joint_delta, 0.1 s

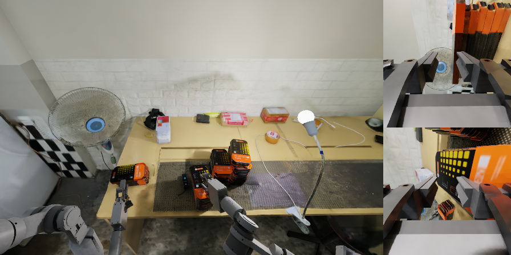R joints 106 -99 -127 -88 152 -57 -41, 542 -59 200, 75 29 -59, -57 -16 -81, 33. L joints 51 91 67 -52 -10 108 -88, 567 353 120, 99 16 2, 3 -3 -100, 33. Torso joints 147. Base. Camera 103 0 920, 76 0 -65, 0 -100 0

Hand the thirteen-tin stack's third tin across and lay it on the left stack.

R495499499493499493498501 L495497500503500491500501
